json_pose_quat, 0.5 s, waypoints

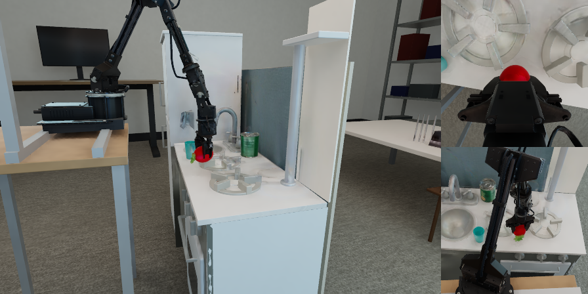R 247 -117 59, 2 -1 -100, 14 -99 1, 37. Camera 65 -795 269, 31 91 -27, 95 -32 0
{"arm": {"position": [0.247, -0.117, 0.059], "rotation": [0.004, 0.997, 0.072, 0.007], "gripper": 0.037}}

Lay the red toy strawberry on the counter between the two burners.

{"arm": {"position": [0.236, -0.117, 0.026], "rotation": [0.001, 0.998, 0.068, -0.002], "gripper": 0.000}}
